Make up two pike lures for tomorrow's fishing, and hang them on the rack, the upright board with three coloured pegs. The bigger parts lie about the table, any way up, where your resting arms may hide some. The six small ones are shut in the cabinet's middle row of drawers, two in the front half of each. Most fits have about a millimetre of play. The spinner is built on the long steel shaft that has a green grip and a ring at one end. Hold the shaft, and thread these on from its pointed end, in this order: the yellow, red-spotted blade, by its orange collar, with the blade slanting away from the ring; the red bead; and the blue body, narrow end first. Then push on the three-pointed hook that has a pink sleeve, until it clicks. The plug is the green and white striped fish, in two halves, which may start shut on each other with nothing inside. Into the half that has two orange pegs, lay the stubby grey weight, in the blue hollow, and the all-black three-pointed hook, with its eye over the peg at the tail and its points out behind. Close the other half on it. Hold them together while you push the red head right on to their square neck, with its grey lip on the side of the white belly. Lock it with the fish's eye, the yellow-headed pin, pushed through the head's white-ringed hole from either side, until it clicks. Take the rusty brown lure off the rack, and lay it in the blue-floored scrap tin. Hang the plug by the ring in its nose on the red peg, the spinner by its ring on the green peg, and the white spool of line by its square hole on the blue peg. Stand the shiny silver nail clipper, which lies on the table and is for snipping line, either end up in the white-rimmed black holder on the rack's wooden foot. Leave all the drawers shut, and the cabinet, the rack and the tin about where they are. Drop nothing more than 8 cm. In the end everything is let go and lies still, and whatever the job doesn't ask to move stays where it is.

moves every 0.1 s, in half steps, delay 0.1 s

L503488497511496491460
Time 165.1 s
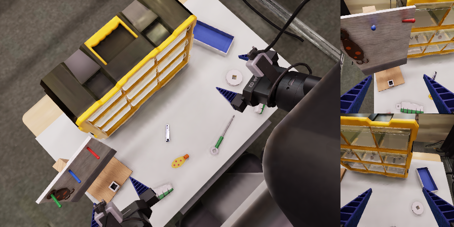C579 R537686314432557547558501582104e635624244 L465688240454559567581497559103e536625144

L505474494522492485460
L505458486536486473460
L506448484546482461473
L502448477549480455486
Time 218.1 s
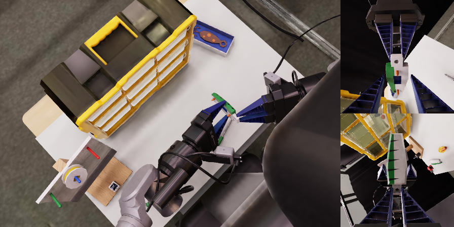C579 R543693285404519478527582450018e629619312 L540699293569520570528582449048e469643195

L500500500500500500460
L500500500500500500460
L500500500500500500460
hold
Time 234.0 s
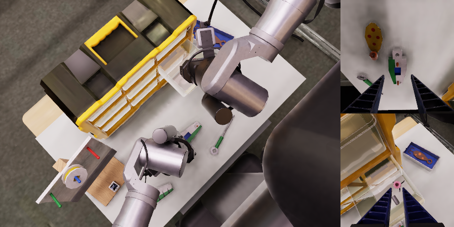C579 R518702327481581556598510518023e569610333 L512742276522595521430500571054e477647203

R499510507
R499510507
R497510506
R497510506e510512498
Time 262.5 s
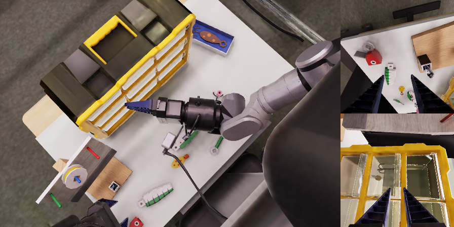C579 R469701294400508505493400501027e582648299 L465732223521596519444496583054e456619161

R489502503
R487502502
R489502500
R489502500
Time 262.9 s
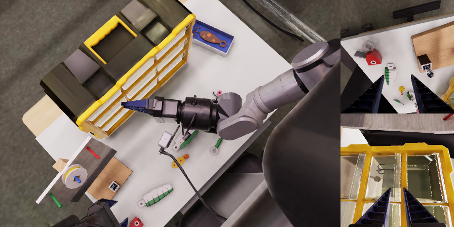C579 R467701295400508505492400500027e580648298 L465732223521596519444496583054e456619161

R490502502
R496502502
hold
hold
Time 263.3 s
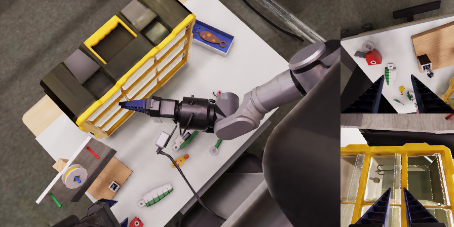C579 R466701295400508505492400500027e579648298 L465732223521596519444496583054e456619161

hold
R500502500500500500473
R500500500500500500473
R500500500500500500486
R499500499500500500488
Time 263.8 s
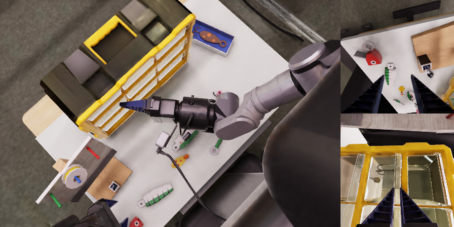C579 R466702295400508505492400501013e579648298 L465732223521596519444496583054e456619161

R499500499500500500488
R500500500500500500488
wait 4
R512500487
R527500473
R538500462
R542500457
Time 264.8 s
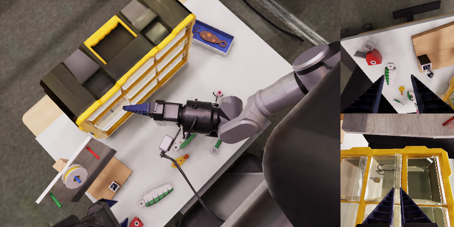C579 R469702292400508505492400500013e582648297 L465732223521596519444496583054e456619161

R545500454
R542500457
R527500470
R522500476
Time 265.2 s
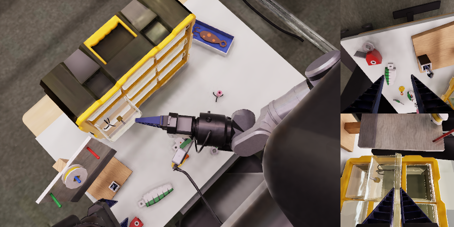C579 R477702283400508505492400500013e589649294 L465732223521596519444496583054e456619161

R522500476
R522500476
R518500481
R512500484
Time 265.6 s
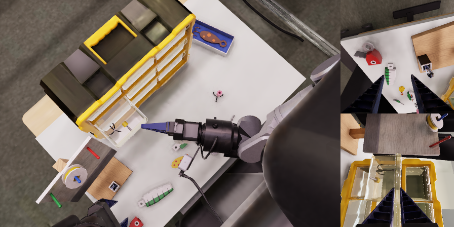C579 R481702280400508506492400500013e592650292 L465732223521596519444496583054e456619161

R511500485
R509500487
R509500487
R509500487
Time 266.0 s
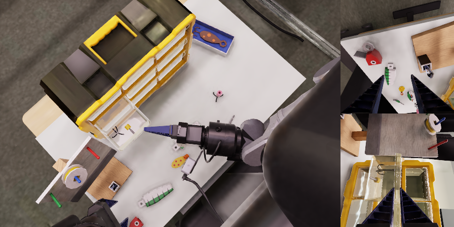C579 R483702278400508506492400501013e593650292 L465732223521596519444496583054e456619161

R509500487
R509500487
R505500491
R503500494
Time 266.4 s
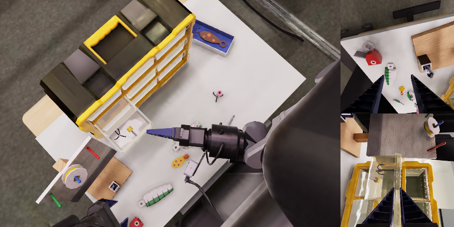C579 R484702276400508506492400501013e594650291 L465732223521596519444496583054e456619161

R501500496
R501500496
R501500496
R501500496
R501500496
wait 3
R500500497500500500514 L505476494500500500460
R499500499500500500510 L511452491499500501460
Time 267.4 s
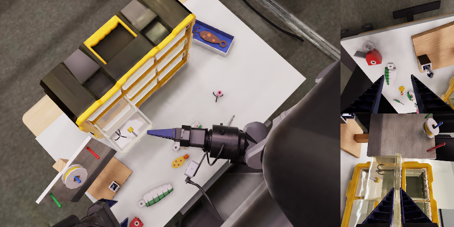C579 R485702276400508505492400500014e594650291 L465731223521596519444496583048e455618161

R499500501500500500507 L520418493500502500470
R499500507 L527392500501502499489
R512498505500494500500 L529380516
R524498506500488500500 L534378531
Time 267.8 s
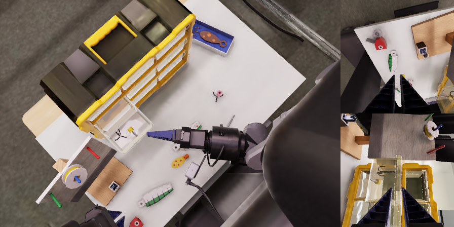C579 R485702274400508503492400501022e595650291 L468713222521596518443497582012e452606156

R529500507501486501500 L528388553500514508500
R527498503501484501500 L524400568501522517500e482504532
R515498508500492500500 L518422581501540531500e477548563
R502498510 L512440584500556541500
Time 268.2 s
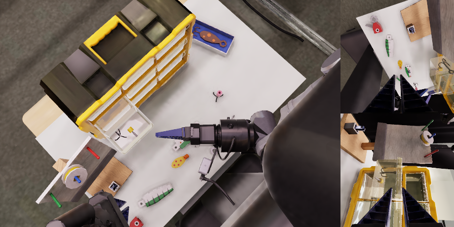C579 R491702274401508493492400500022e597647298 L473692232513598514454493588012e448601162

R497496506 L510456590499562543500
R497498506 L504470590496562545500
R497498506 L500488589496560545500
R498498509 L495502588496560545500
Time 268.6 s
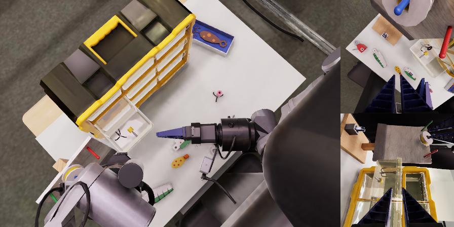C579 R491702274401508492492400500022e597647298 L474684250486598512500487599012e445614188

R498500509 L488520578496558545500
R498500509 L483532574496558545500e517494600
R498498509 L479546559494556546500e516490580
R498498509 L473554554495554544500
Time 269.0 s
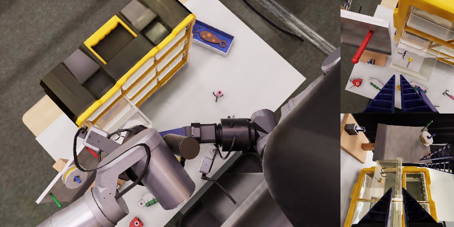C579 R491702274401508492492400500022e597647298 L472689267462590523545497589012e448617210

R498498509 L479554529494538530500
R498500509 L485546513497522519500
R498500509 L490524505499510510500
R499498510 L497510497
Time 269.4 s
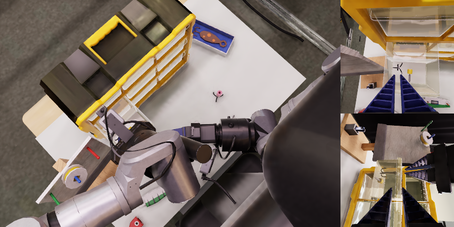C579 R491702274401508492492400500022e597647298 L468698274451581532565510575012e451619217

R499498510
R498498509
R498498509
R498498509
R498498509
R498498509
R498498509
R499498507
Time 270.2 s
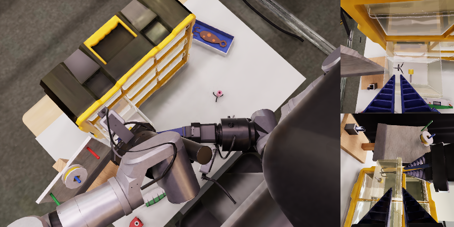C579 R491702274401508492492400500022e597647298 L468699274451581532566511575012e451619217

R499500504
hold
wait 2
L495510506
L491518510
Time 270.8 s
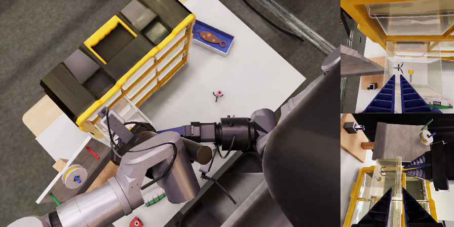C579 R491702275401508493492400500022e597647298 L468699274451581532566511575012e452619217

L489518506
L493514505
L494512503
L494510503
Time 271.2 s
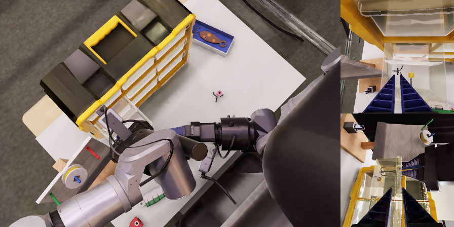C579 R491702275401508493492400500022e597647298 L466702275451581532566511575012e452620217

L493508502
L494508503
L494510503
L494510503
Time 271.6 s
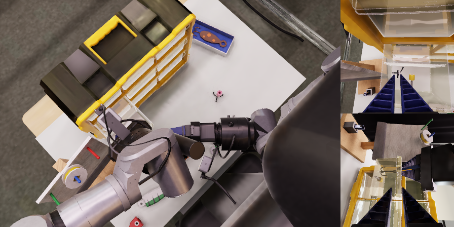C579 R491702275401508493492400500022e597647298 L465704276451581532566511575012e452620217

L496506502
hold
hold
hold
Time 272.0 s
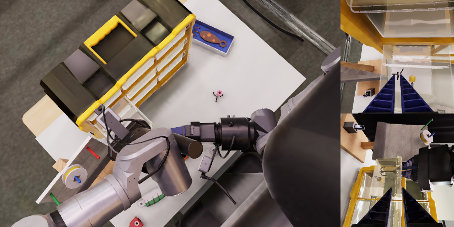C579 R491702275401508493492400500022e597647298 L464705276451581532566511575012e452621217

hold
L500500500500498500488
L500500500500498500488
hold
hold
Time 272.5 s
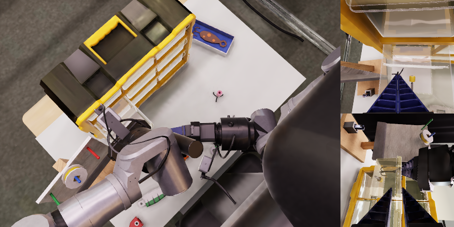C579 R491702275401508493492400500022e597647298 L465705277450581531565511575003e452620218

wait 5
R500500500500500500494 L506478500498500496498
R500500500500500500494 L511456500495500490498
L516426506494502486498
L522412506492502485498
L520404510498494482498
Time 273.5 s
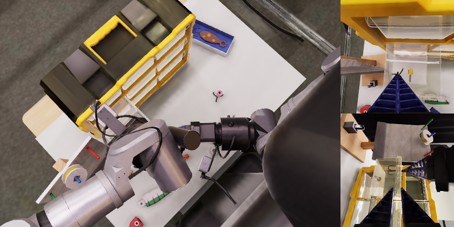C579 R491702275401508493492400500017e597647298 L467695275457587526565510575003e449615218

L519404506498488479498
L514402505504466469498
L513402504511444461498
L513418495510436460498
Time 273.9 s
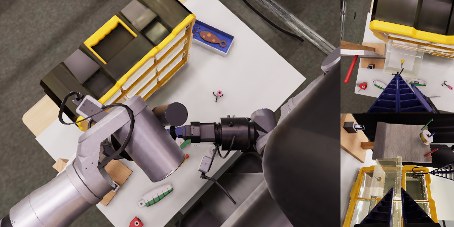C579 R491702275401508493492400500017e597647298 L472676275472594518550498587003e445605216

L517436491508436459498e479464467
L519456485504434460498e481468461
L516468485501434463498
L525488479500434462498
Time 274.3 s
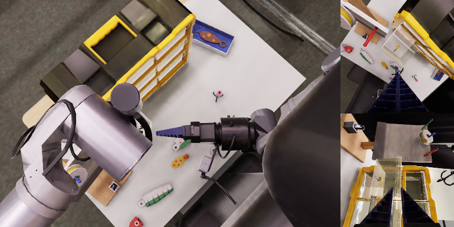C579 R491702275401508493492400500017e597647298 L476664272494599513499487599003e441600209

L524502476498432460498
R508498500502502491500 L527516473495432461498
R514496499505502483500 L527526473493432461498
R521490495503498473500 L530540470491432459498
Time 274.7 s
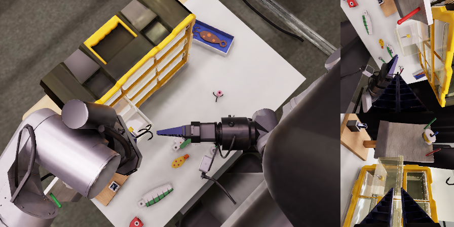C579 R492702275401513494487401498017e600645299 L482665267517598514447497584003e441604197

R525488493503494464500 L528550469490430461498
R525484490494488462500 L528562469490430461498
R518486492486486468500 L526568472488430462498
R508482491489490482500 L515542481492460479498
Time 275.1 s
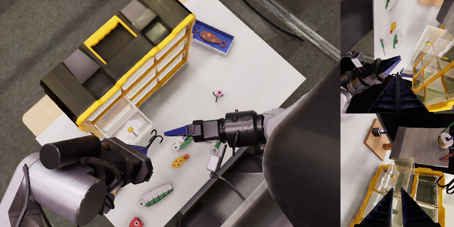C579 R497703274409539488461408497017e612639304 L488676262536591522414524545003e444611181

R508488488481484482500 L511548485492460479498e529534456
R515500481468478473500 L515570487490436466498
R511498485458482483500 L518590481484430461498
R512500475446488494500 L511590485484432464498
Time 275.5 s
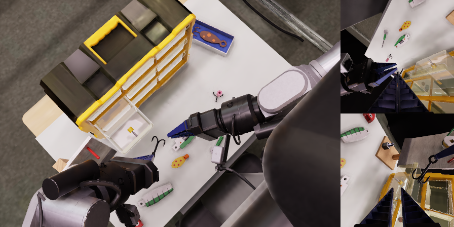C579 R500702272418549469446416509017e610632314 L491689259545584532411545506003e451619170

R518514486445504504500 L505572491489448474498
R512512492450516514500 L502556491489462482498
R514516497457526515500 L501528499495480490498
R507514495467528518500 L500508497
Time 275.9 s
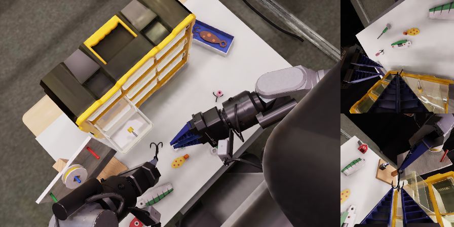C579 R502702266415528455452423542017e617640296 L492702258546578541424559472003e459625164

R487516488482518511500
R468518487494506500500
R474506493
R494502495
